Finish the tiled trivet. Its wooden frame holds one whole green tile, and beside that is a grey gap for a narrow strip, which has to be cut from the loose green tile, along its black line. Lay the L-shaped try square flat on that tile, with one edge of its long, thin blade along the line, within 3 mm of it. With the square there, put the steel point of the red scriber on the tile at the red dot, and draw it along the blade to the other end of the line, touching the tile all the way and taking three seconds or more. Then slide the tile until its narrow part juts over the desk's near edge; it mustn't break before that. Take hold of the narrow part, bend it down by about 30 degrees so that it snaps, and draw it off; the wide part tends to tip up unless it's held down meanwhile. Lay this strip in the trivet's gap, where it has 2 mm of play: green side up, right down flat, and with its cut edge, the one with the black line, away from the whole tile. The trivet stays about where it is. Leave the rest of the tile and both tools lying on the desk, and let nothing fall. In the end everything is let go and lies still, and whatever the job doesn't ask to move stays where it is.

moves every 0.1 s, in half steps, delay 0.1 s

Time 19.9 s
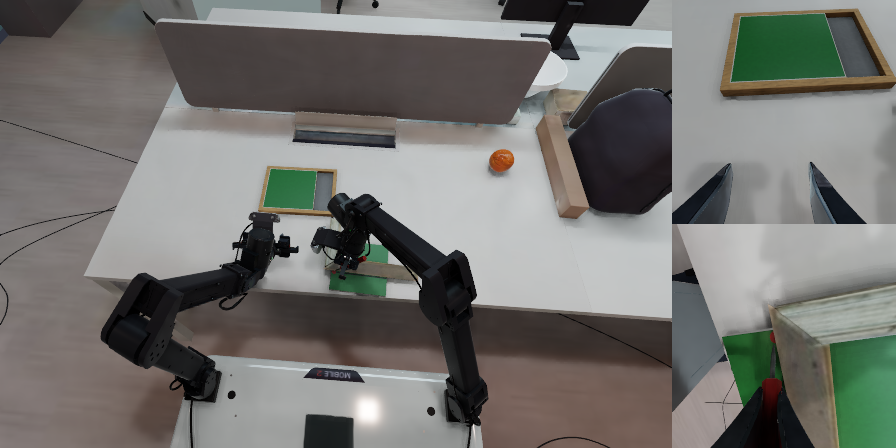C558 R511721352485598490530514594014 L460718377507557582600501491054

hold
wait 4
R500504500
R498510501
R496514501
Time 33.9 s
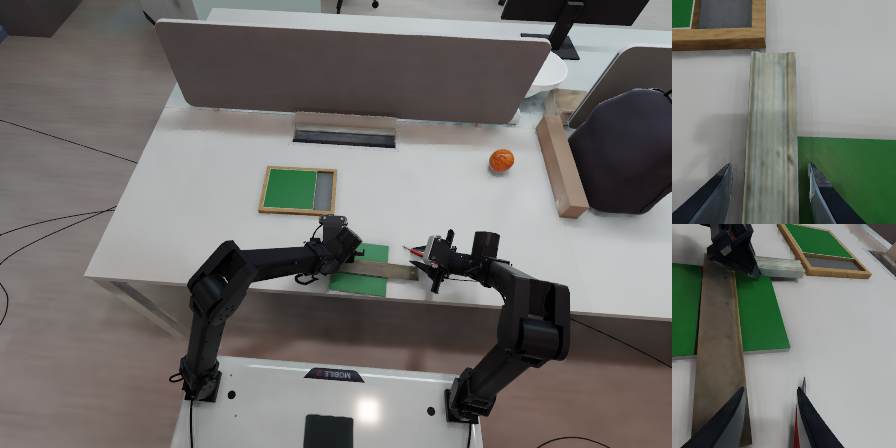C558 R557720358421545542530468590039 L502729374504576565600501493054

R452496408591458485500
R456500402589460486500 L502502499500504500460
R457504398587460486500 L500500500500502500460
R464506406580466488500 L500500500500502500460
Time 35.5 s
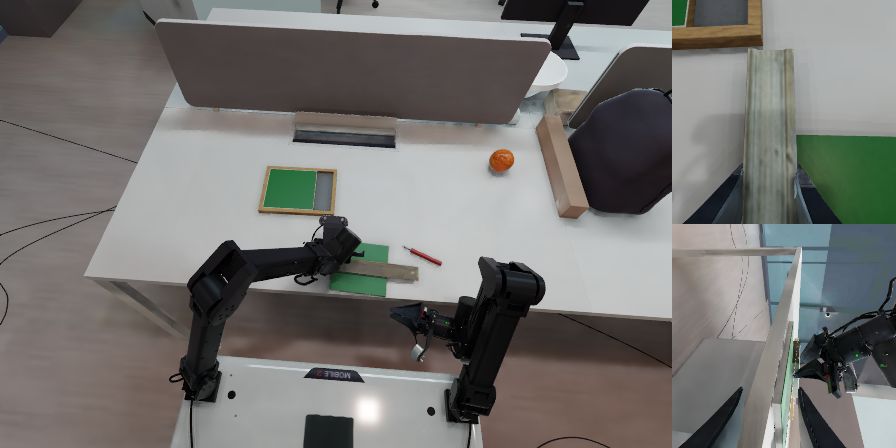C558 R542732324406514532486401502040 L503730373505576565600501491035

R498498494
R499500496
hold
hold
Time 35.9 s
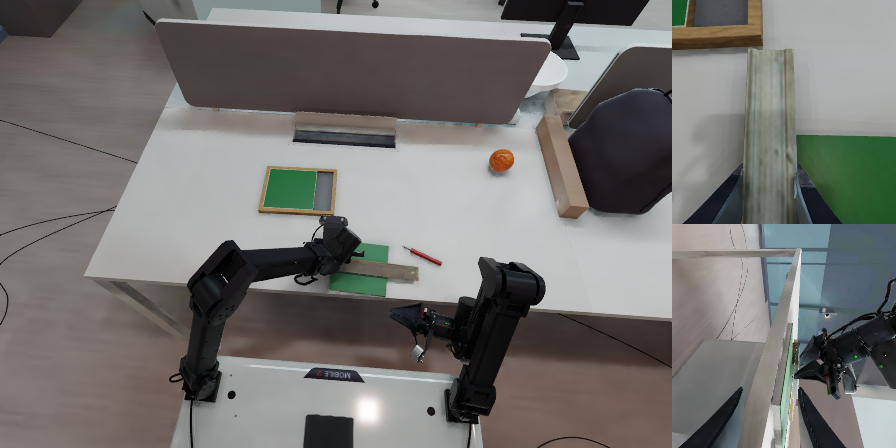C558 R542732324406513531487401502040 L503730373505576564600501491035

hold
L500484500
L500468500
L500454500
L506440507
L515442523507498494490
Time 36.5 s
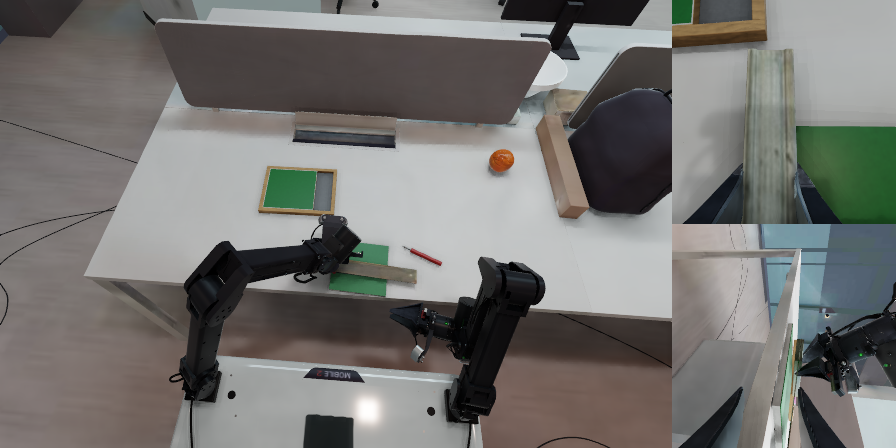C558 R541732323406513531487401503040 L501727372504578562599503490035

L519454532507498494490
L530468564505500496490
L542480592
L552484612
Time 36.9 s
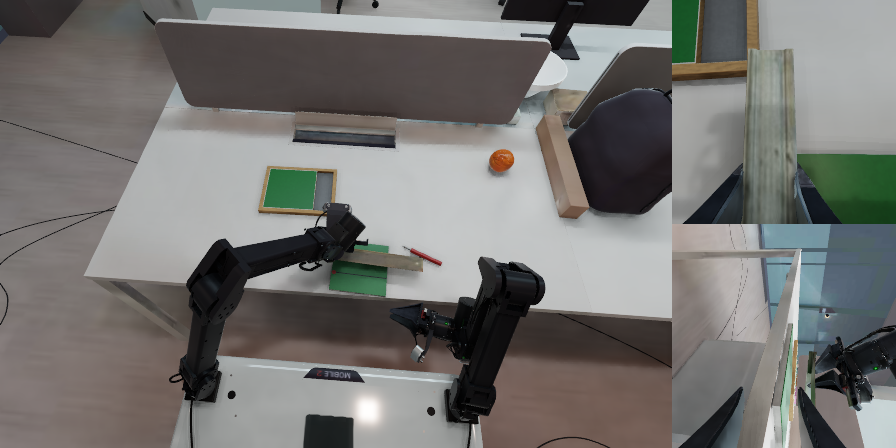C558 R541732323406513531487401503040 L506722380505578563599502490035

L556482619505500496490
L550482606505500496490
L545484589
L532494564
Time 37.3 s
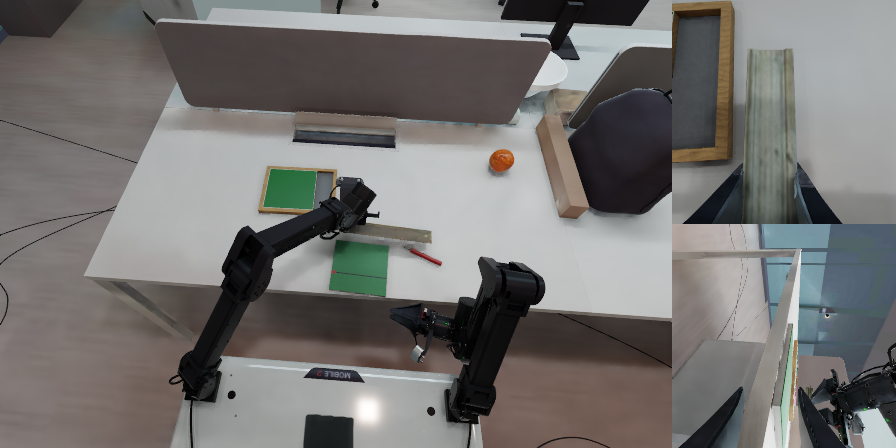C558 R541732323406513531487401503040 L514722401505577563600501490035

L524502547
L516514529
L514520521
L512520513507500496490
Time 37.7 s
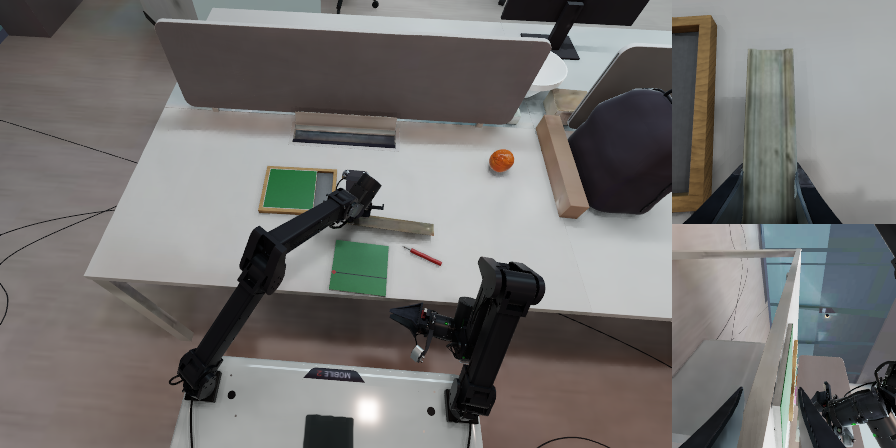C558 R541732323406513531487401503040 L518726408505578562599502490035

L512516513509500493490
L510510514509498493490
L511506516509498493490
L508500512507498496490
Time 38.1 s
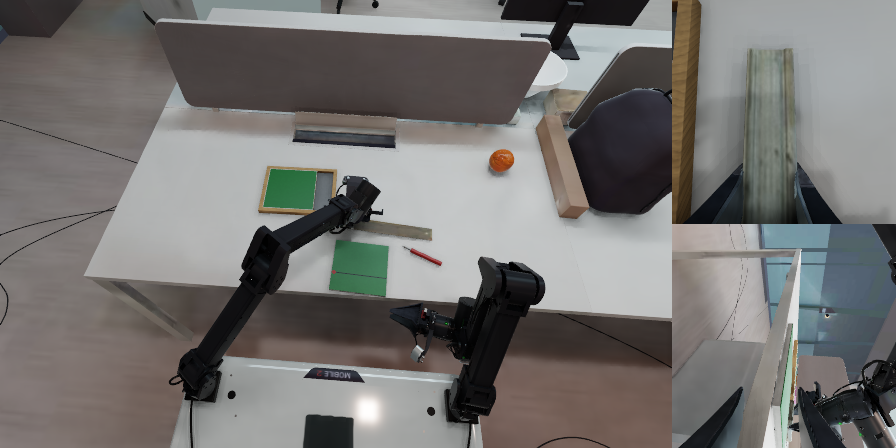C558 R541732323406513531487401503040 L518732408505578563599502489035

L505496509
L504494505
L504496505
L504496505504498499523
L504494505504498499523
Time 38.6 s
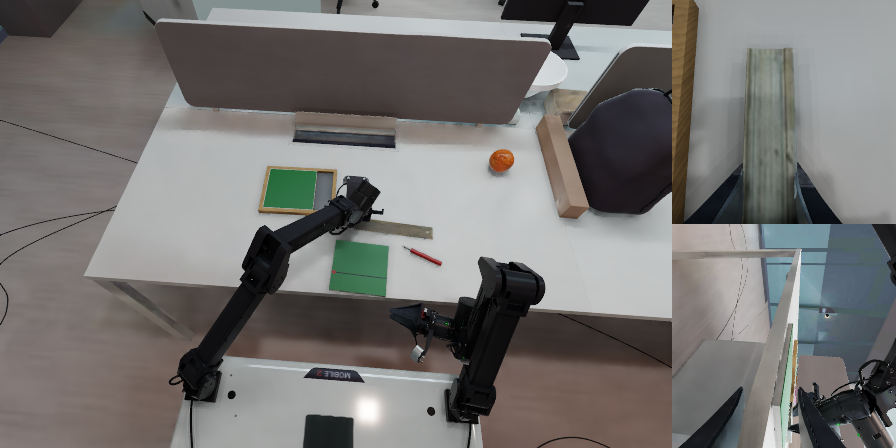C558 R541732323406513531487401503040 L519733409506577564599501489035

L503494503504498499519
hold
hold
L499504498
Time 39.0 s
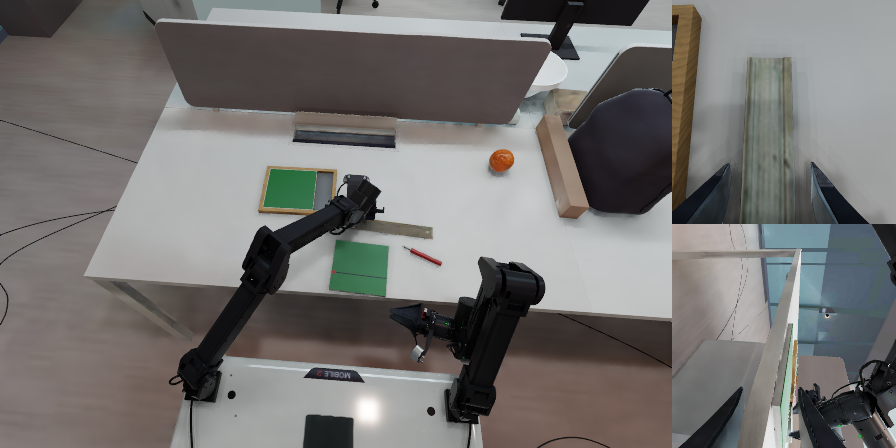C558 R541732323406513531487401503040 L519731410506576565600500490055

L498504499
L498504499
hold
hold
hold
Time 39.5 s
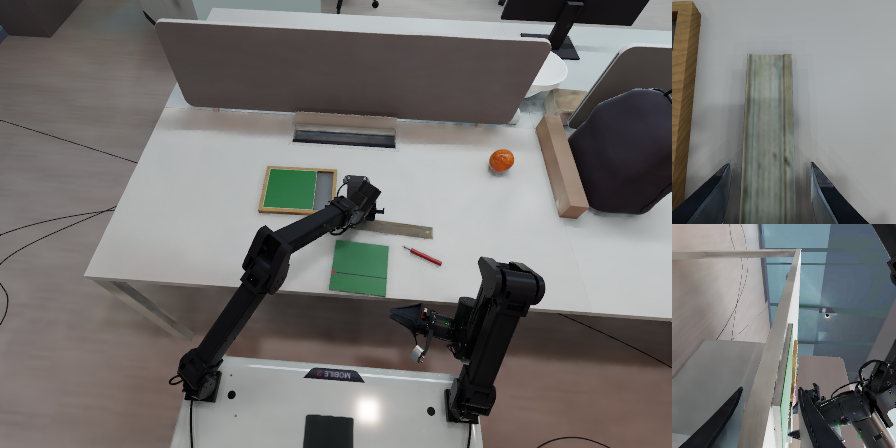C558 R541732323406513531487401503040 L519732409506576565600500490055

L500482500
L500464500
L501448496
L500440494498500499500
L503448482496502499500
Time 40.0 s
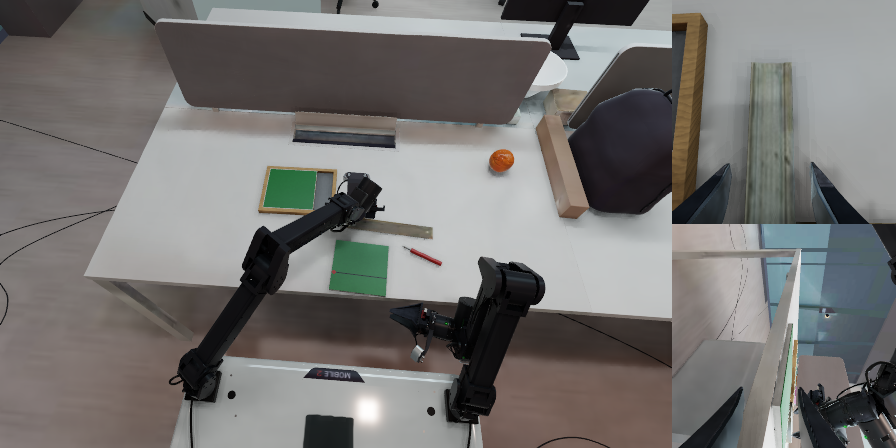C558 R541732323406513531487401503040 L519728409505576565600501491055

L505462474492502500500
L510484447484504500509
L515498427478504502509
L520506407469504502514
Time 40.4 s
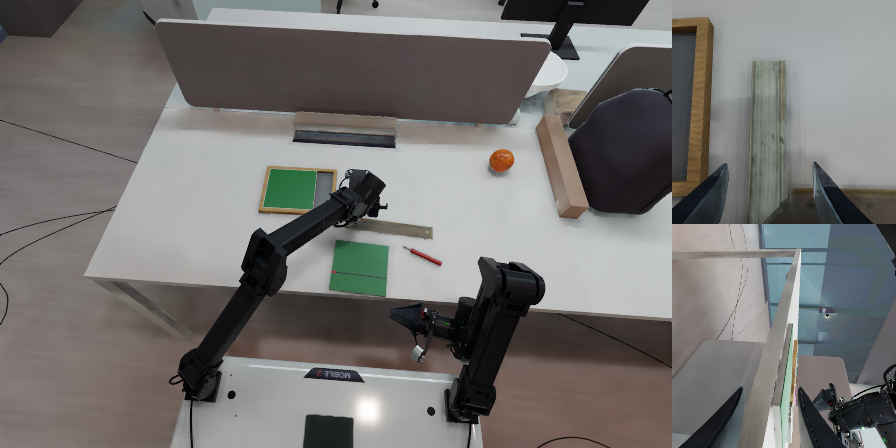C558 R541732323406513531487401503040 L520722404505580560599501490061

L521508397466504503509
L517504406469504502510
L513502420473502501506
L507496444481500499506
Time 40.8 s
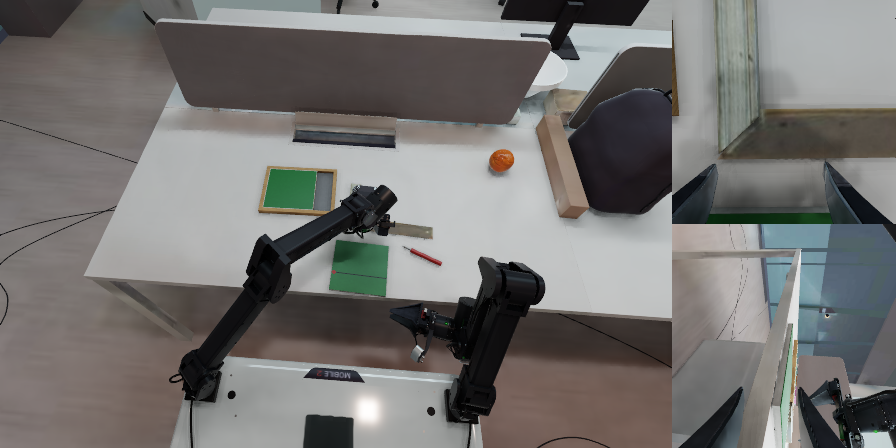C558 R541732323406513531487401503040 L524725387504589545599502487076

L503496460485500500500
L502492479493500498500
L501490489
L500490494
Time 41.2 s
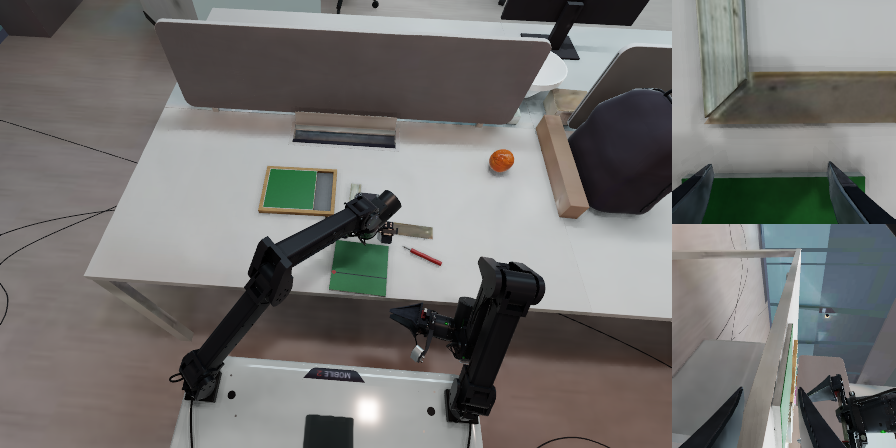C558 R541732323406513531487401503040 L525726381503592539599502488080

L503492495
L501492496
L503492495
L501494498
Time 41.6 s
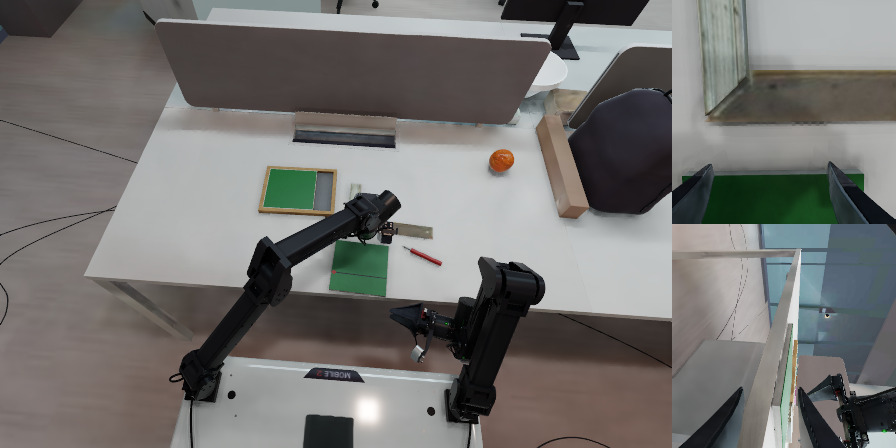C558 R541732323406513531487401503040 L525725381504592538599501488080

hold
hold
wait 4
L501516504499500502500
L501534510
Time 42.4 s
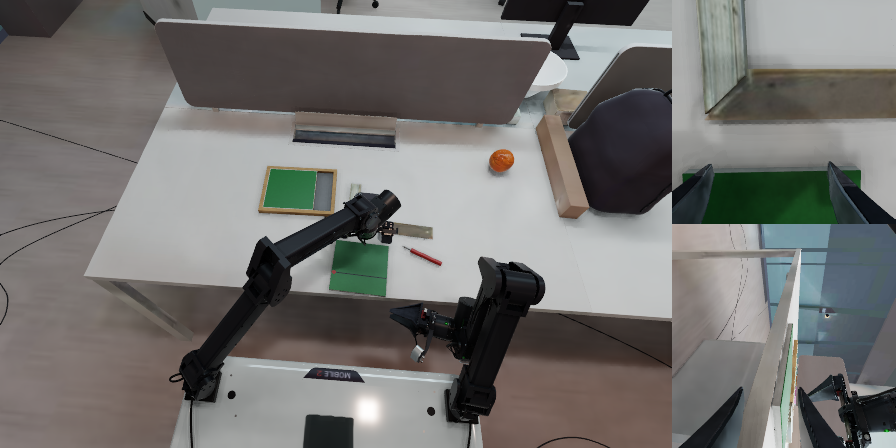C558 R541732323406513531487401503040 L525725381505592538599500487080

L500546508
L498552507
L499542504
L501536504
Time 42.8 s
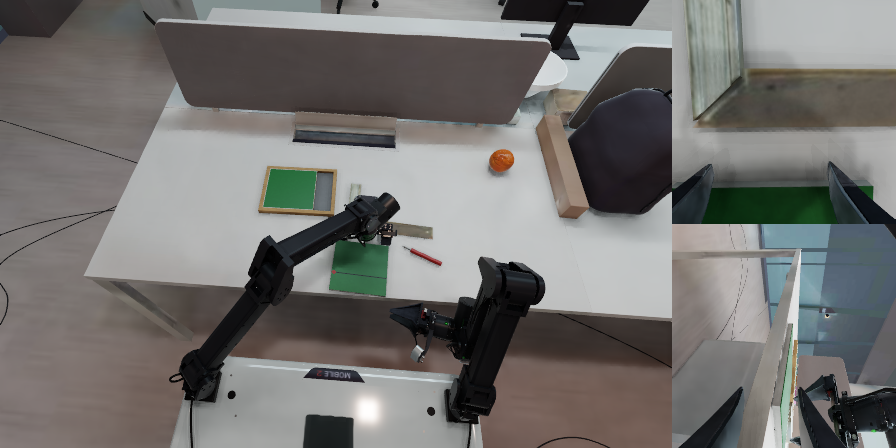C558 R541732323406513531487401503040 L525730381504593538599501488080

L499524498
L500514492
L498510484
L499502480
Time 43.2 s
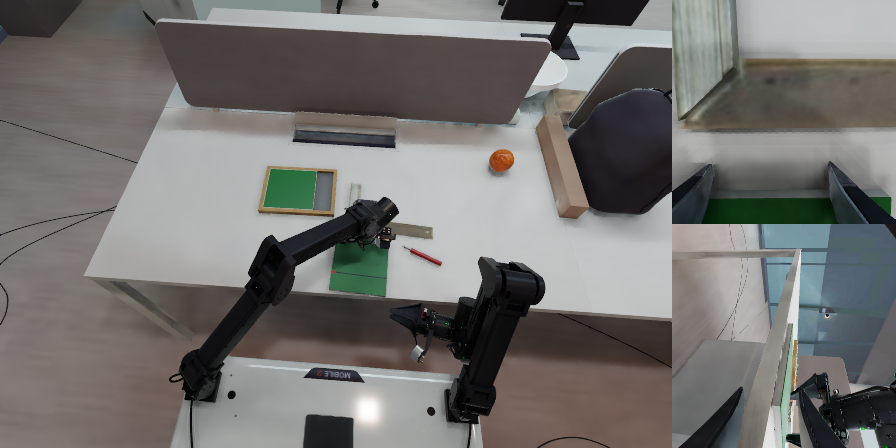C558 R541732323406513531487401503040 L524734380503593537599501488080

L495502474
L489504468500498500500
L485506463500496500500
L485508461
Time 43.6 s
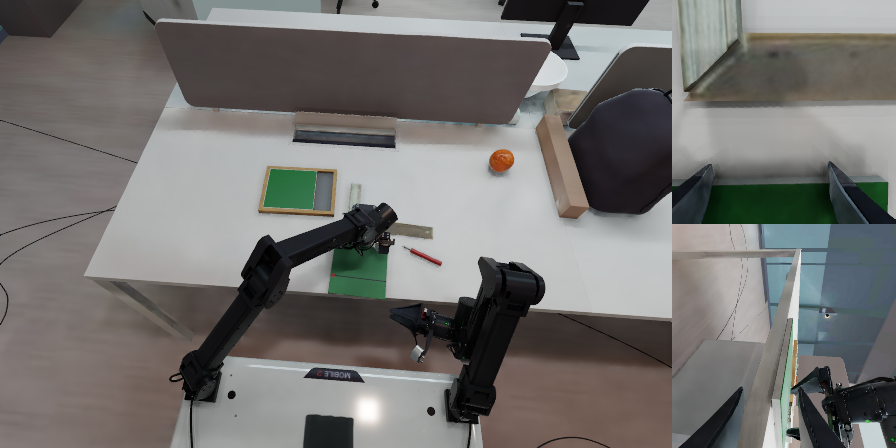C558 R541732323406513531487401503040 L523733376504592538599501488080

L485510461498496501500
L485510461497496503500
L482512459497496503500
L482514457497496503500
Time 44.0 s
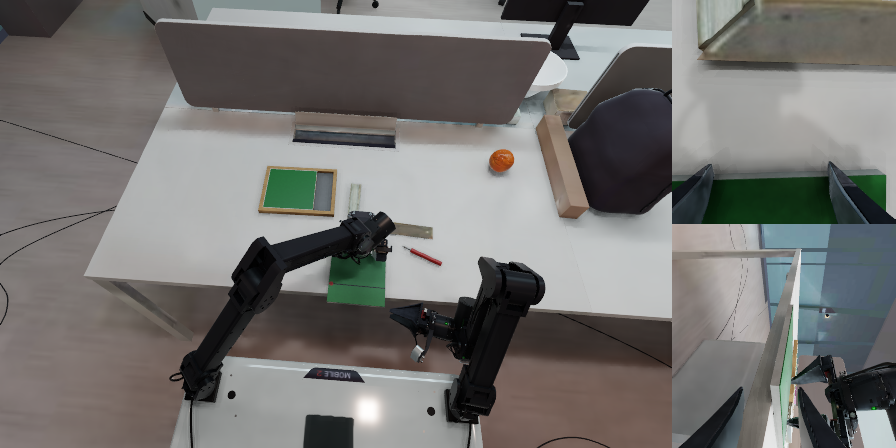C558 R541732323406513531487401503040 L521732370504592539600500491080

L483514461
L487514466497496503500
L492514477
L494514485
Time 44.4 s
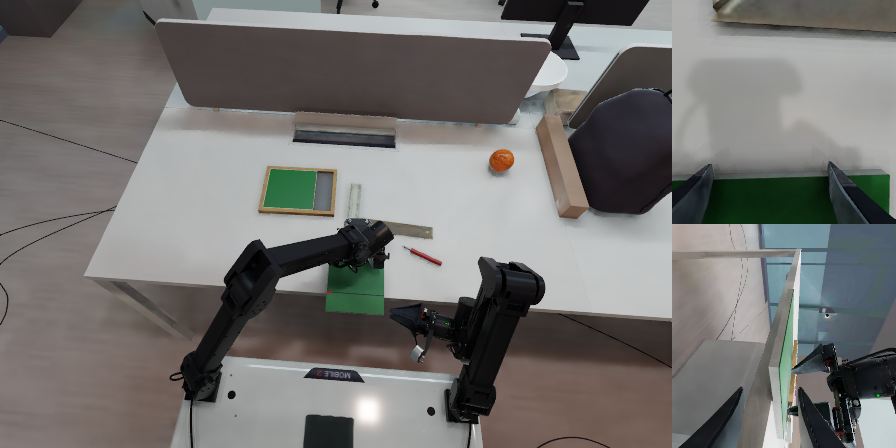C558 R541732323406513531487401503040 L518732365503592539600500493080

L495514491
L495512491
L495512491
L495512491
L495512491
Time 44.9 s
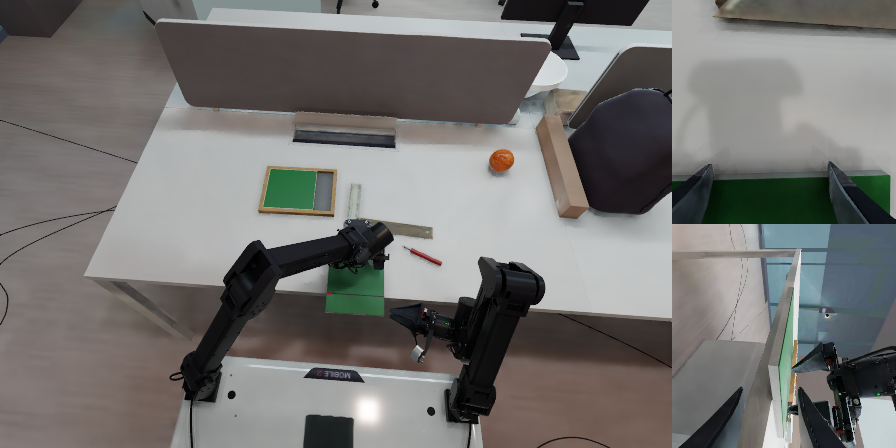C558 R541732323406513531487401503040 L518732364502592540600500494080

L498510492
L498508494
L499506496
L499506496
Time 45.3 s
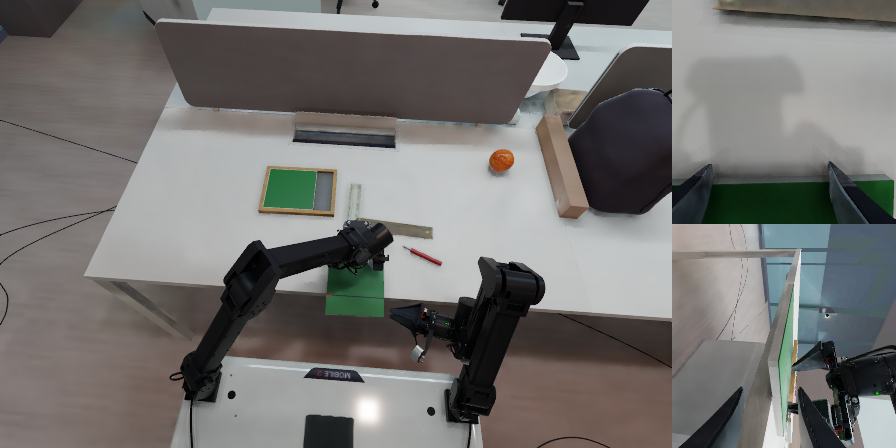C558 R541732323406513531487401503040 L518733363502592538600500494080

L499504498
hold
hold
hold
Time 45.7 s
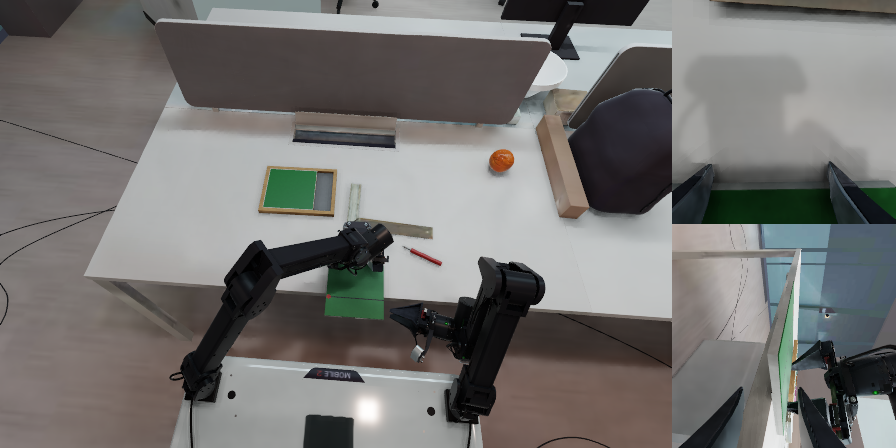C558 R541732323406513531487401503040 L518733363501593538600501493080

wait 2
R496500499498498501500 L500496508
R494500500499496502500 L500492516
R489500499499494502500 L500476516
R487500499499492502500 L500460516
R485500498499490502500 L502456508503502497500
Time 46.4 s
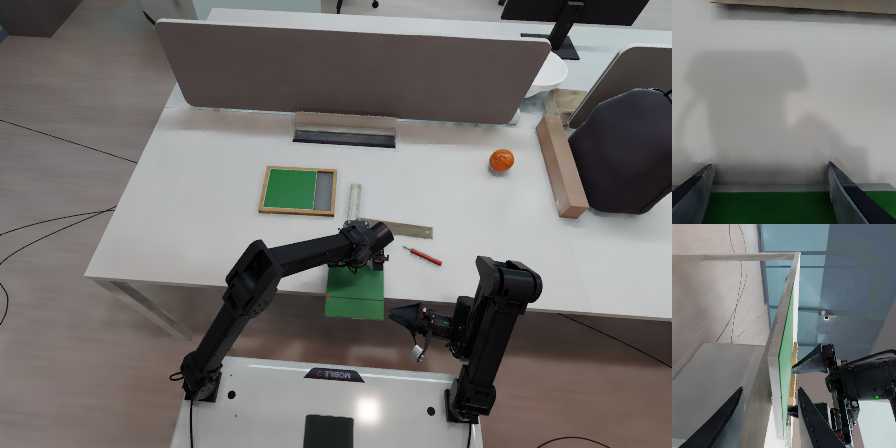C558 R540732324405513529487401502040 L518732363501593536600502493080

R485502498499490502500 L502460501503504497500
R485502498499490502496 L503468481499512498493
R485502498499492502500 L506476463498518499493
R485500498499492502500 L508482452498522499490
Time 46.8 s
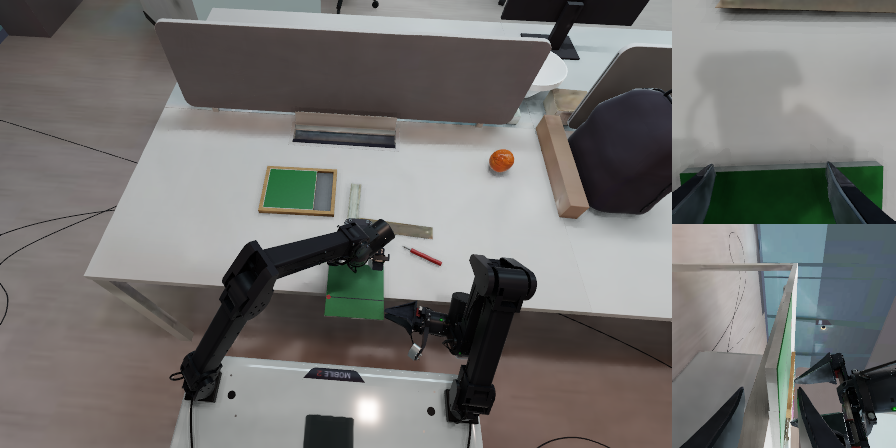C558 R538732324403511523488401501038 L518729360502594534599502489076

R485498500499490502500 L506486455497522497494
R487500499499490502500 L507492473499514496495
R487502497498490501500 L507498490503508495500
R487500497500490500495 L507506502505504495500
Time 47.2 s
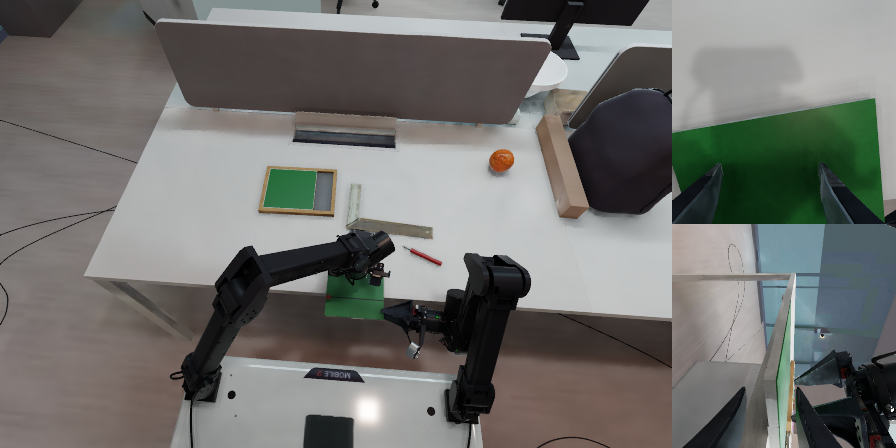C558 R535732324402510518490401501037 L518729351504596528597503477067

R487500497501492502495 L507508509505502495500
R489502497501492502500 L508506514507500494500
R489500499501494502500 L506512513
R493498498 L503510510
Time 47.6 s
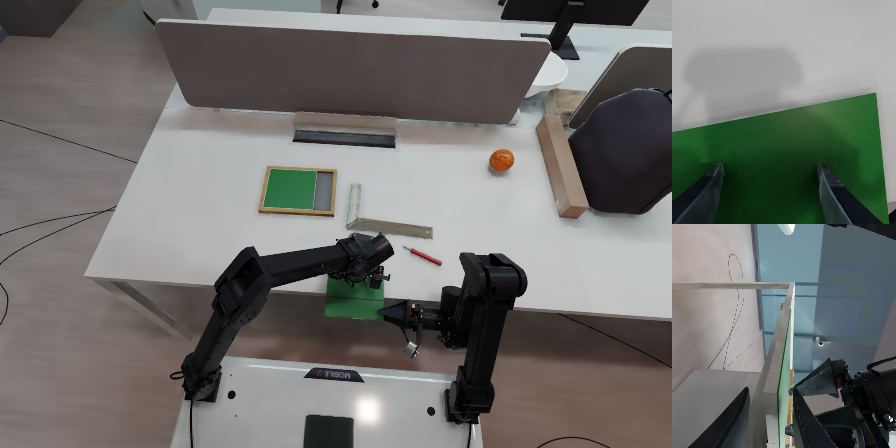C558 R533733323401510513490400500032 L519731350507595529597501476066

R498498499 L500508508
R500498500498500501467 L498508507
R500500500498500501467 L498508507
R500500500498500501480 L498508507
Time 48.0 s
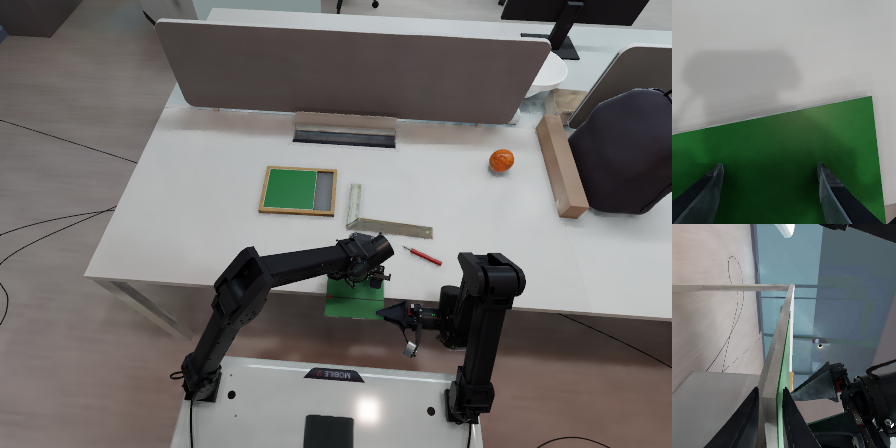C558 R532732323401509512491400500015 L519731351507595530597500476066

R500502500498500499490 L498508507
R500502500498500499490 L498508507
R500502500499500498490 L498508507
L498508507
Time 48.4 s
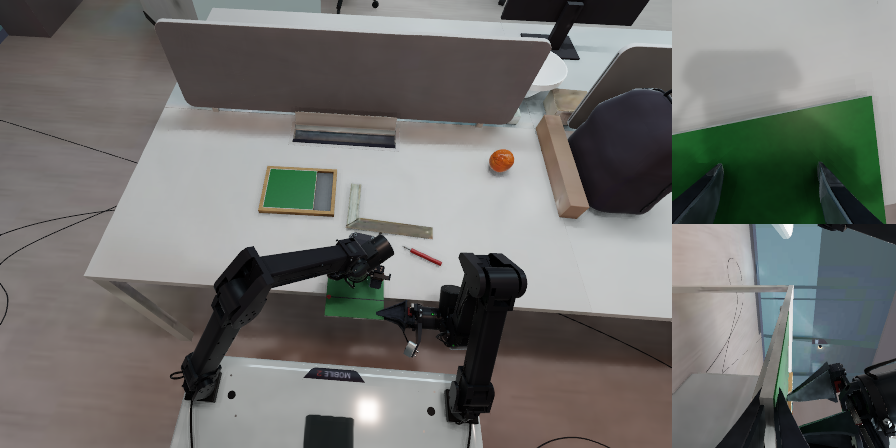C558 R532732323401509511491400500010 L519731351507595530597500476066

L498508507
L498508507
L498508507
L498508507
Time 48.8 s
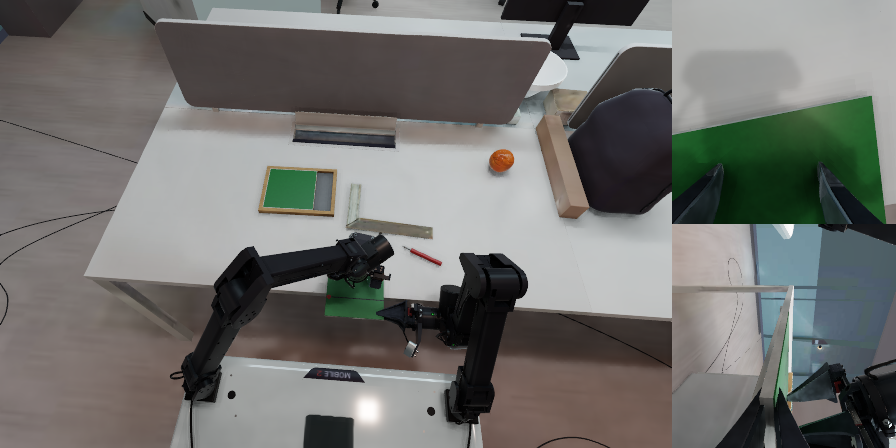C558 R532732323401509511491400500010 L519731351507595530597500476066

L498508507
L498508507
L498508507
L498508507
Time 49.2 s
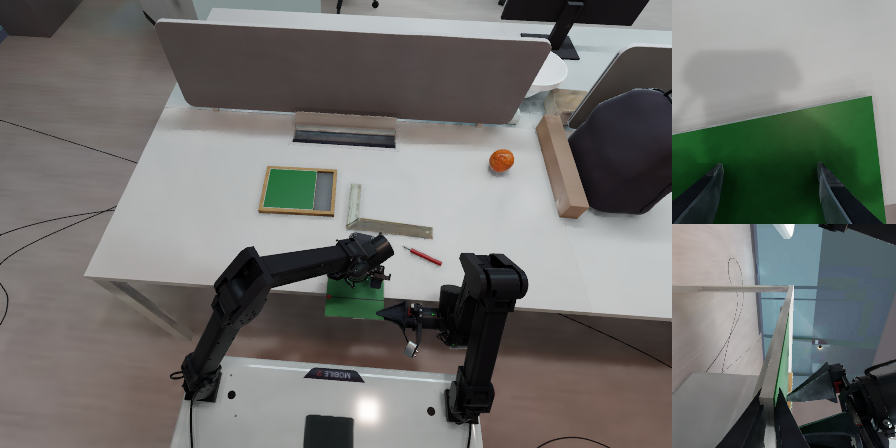C558 R532732323401510511490400500010 L519731351507595530597500476066

L498508507
L498508507
L498508507
L498508507
R500504500508500500490 L498508507
R501506502518500499490 L498508507
R501508502529500498490 L498508507
R501510502531500498490 L498508507
R499510504532500497490 L498508507
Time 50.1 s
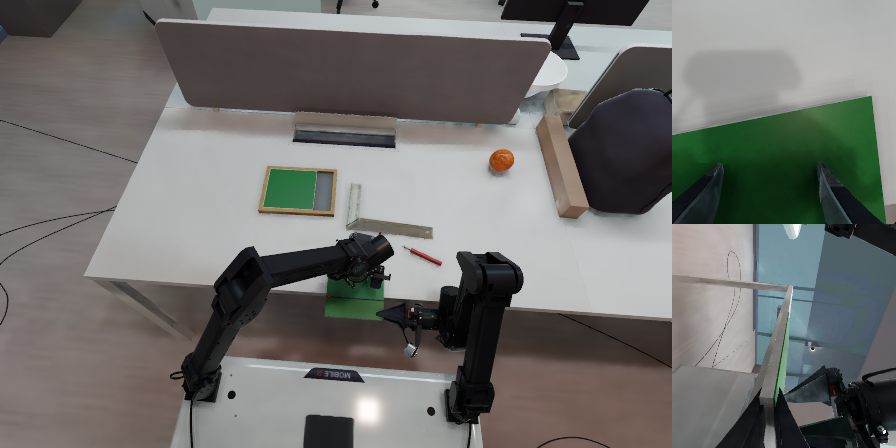C558 R532733323401509512490401488010 L519731351507595530597500476066

R500510506534500497490 L498508507
R500510506534500495490 L498508507
R500510506534500495490 L498508507
R500510508536500496490 L498508507
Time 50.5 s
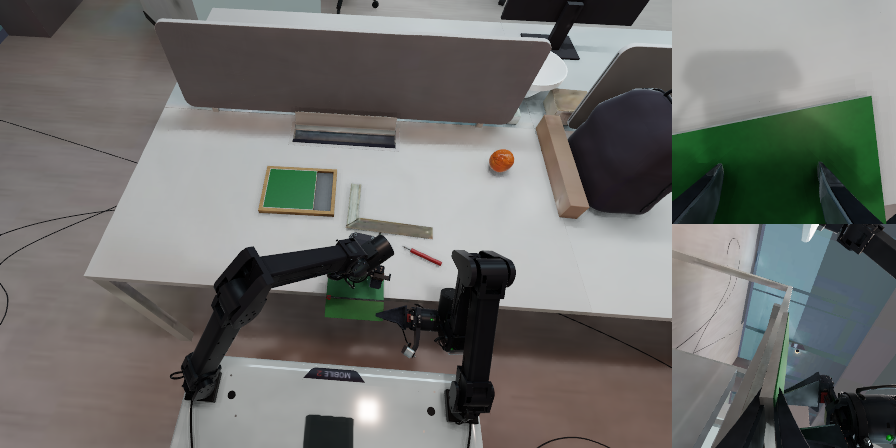C558 R532735323401508513488406469010 L519731351507595530597500476066

R501510510536500496490 L498508507
R500508508530500496490 L498508507
R500508508526502497490 L498508507
R503504510518502497491 L498508507
